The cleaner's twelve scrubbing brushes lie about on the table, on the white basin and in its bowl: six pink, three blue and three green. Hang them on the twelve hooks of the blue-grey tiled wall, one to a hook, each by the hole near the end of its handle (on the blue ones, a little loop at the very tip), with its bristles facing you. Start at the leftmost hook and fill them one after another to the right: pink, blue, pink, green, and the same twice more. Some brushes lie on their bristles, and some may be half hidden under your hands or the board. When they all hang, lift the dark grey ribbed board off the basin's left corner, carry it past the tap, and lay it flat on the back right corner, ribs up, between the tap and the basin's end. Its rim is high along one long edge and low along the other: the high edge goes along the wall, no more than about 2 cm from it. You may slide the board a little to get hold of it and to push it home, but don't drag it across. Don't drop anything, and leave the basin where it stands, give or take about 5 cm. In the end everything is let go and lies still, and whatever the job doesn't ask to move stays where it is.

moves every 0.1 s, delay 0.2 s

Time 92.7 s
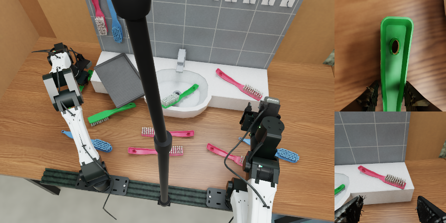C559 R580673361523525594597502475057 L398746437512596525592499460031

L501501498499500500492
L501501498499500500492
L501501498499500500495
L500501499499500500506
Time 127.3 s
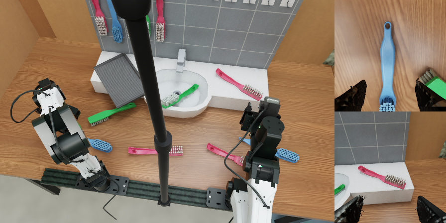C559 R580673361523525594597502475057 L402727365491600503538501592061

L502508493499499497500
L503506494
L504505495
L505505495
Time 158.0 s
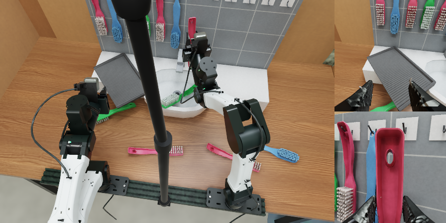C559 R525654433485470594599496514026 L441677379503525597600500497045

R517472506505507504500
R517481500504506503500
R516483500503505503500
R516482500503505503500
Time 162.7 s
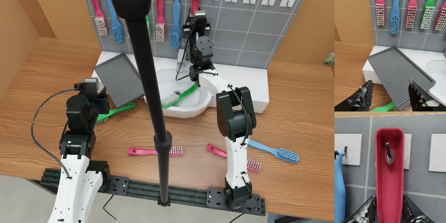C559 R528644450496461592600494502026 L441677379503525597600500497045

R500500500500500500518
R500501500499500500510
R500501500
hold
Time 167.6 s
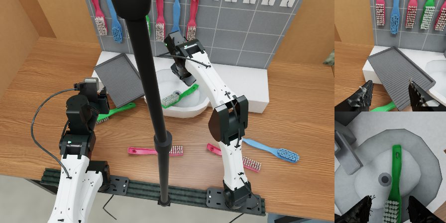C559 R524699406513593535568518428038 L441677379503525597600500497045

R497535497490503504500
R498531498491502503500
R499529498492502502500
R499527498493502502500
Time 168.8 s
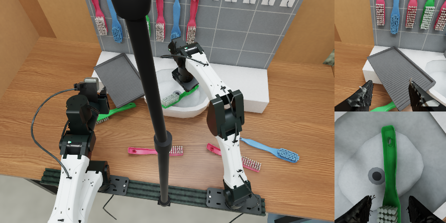C559 R523712405506598520562512423038 L441677379503525597600500497045

R501516498496501499500
R501513498497500499500
R501509499
R501504500
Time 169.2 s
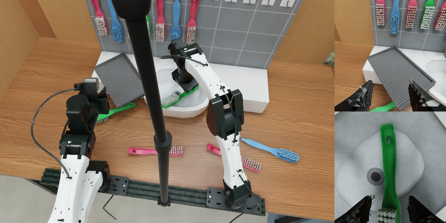C559 R523714405506598519562511422038 L441677379503525597600500497045

hold
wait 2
R501504502503501502500
R503507503506502504500
R507510501508503506500
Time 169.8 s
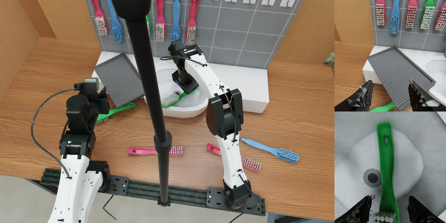C559 R523717405506598518562510422038 L441677379503525597600500497045

R508499502512504507500
R507488503513504507500
R503485502509502505500
R501487501506501503500
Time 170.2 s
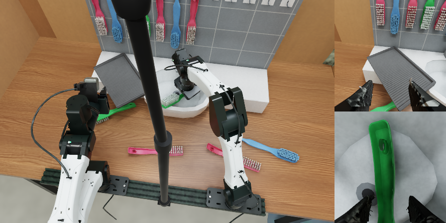C559 R525728407503597524559518421038 L441677379503525597600500497045

R499489502505500502500
R499488503504500502500
R499488504504500502500
R499490504504500502500
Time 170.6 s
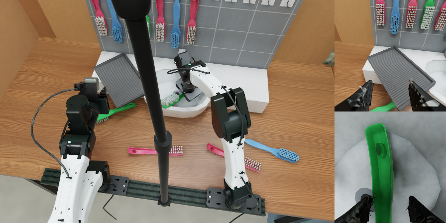C559 R526730408501596527558522421038 L441677379503525597600500497045

R500492504503500502500
R500492501
R500491501
R499491501
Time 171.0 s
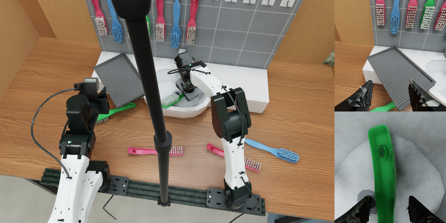C559 R526730409500596529557523421038 L441677379503525597600500497045

R499491501
R499491501
R499491501
R499491501
R499491501
R499492501
R500492501
R499492501
R499493501
R500497500
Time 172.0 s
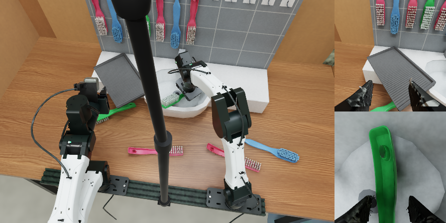C559 R526729409500596529557524421038 L441677379503525597600500497045

hold
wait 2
R500505502
R500509503
R500512503
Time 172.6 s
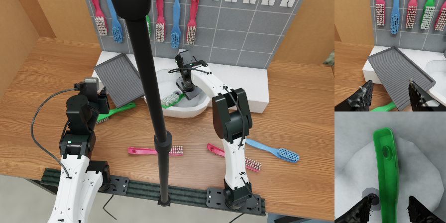C559 R526728409499595530557526422038 L441677379503525597600500497045

R501512501
R501515501
R501518501
R501521502
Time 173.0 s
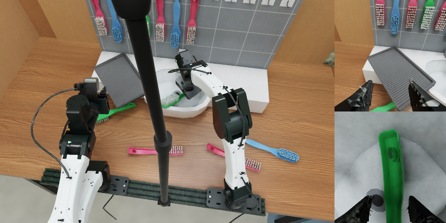C559 R525728411498595533556528422038 L441677379503525597600500497045

R502524501497500498500
R503525499496500498500
R503525497495500498500
R503524497495500497500
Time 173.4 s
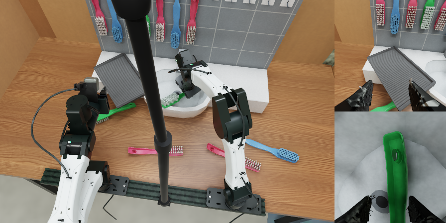C559 R525728412497594535556530423038 L441677379503525597600500497045

R503523497495500497500
R503523497495500497500
R502523497495500498495
R502519498496500498495
R502512499497500498492
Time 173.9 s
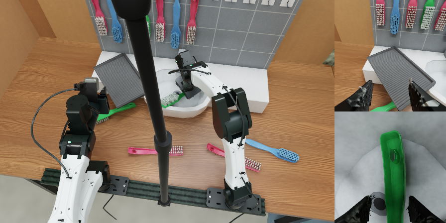C559 R525730412498594534556529423037 L441677379503525597600500497045

R501504500499500499492
R501500501500500500492
R501498501500500500492
R501498501500500500492
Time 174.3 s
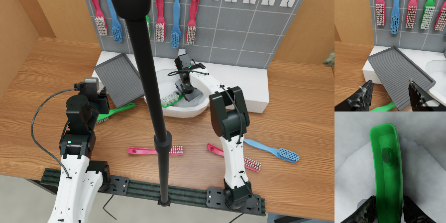C559 R525734411499595531557526422027 L441677379503525597600500497045

R501498501500500500495
R501498501500500500495
R501498501500500500506
R500498501
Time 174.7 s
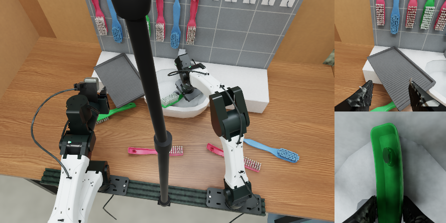C559 R525734411499595531557526422025 L441677379503525597600500497045

R500498501
R500498502
R500498502
R500498502
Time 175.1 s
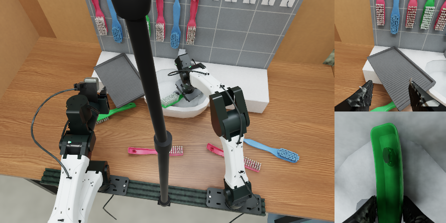C559 R526734411499595530557525422025 L441677379503525597600500497045

R499499502
R499499502
R499499502
hold
hold
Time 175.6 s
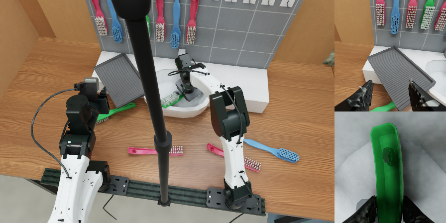C559 R526734411499595530557525422025 L441677379503525597600500497045

hold
R500485496
R500471491501500500500
R502454492508498497500
R502437496516496495500
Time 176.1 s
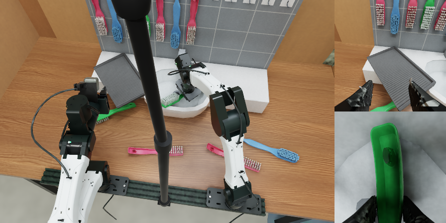C559 R526734410500596528557523421025 L441677379503525597600500497045

R506432501523495492500
R506441501524492489500
R506457499522491486500
R508466497520491484500
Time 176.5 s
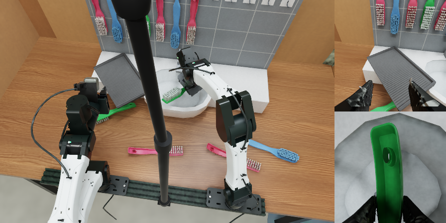C559 R528718412503590543559534426025 L441677379503525597600500497045

R509465496520491484500
R509460496521491484500
R509458497521491484500
R508460496521491483500
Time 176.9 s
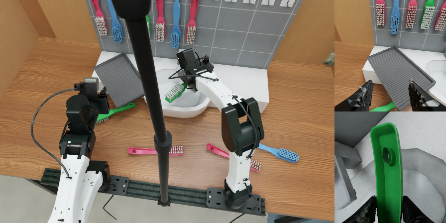C559 R531708416509576564568542440025 L441677379503525597600500497045

R508462495520492483500
R508464494519492482500
R507464494519492482500
R507464494519491482500
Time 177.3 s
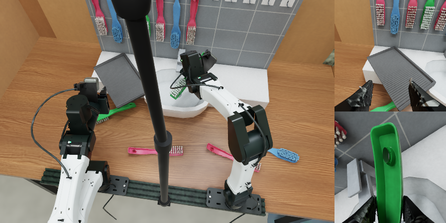C559 R533695420513556582577547456025 L441677379503525597600500497045

R508466494519492482500
R509466494518492482500
R509468495518492482500
R510468496518493482500
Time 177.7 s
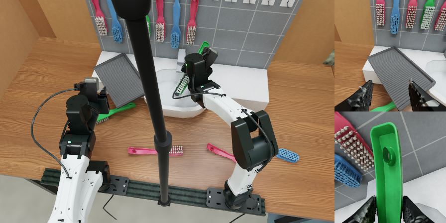C559 R534683423512531594586545475025 L441677379503525597600500497045

R507468496518492482500
R504469496517490482500
R502470496517490482500
R500472497517489482500
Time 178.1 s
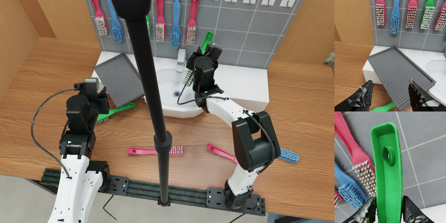C559 R539671425512505599592537487025 L441677379503525597600500497045

R497475499517489482500
R496481502516489481500
R495483512514489482500
R495477520513489483500
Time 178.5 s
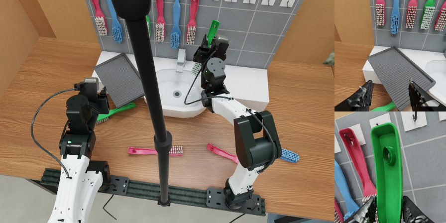C559 R543655426506478597597526500025 L441677379503525597600500497045

R494468526510490487500
R492462526508492491500
R489472515505493494500
R489487505502494496500
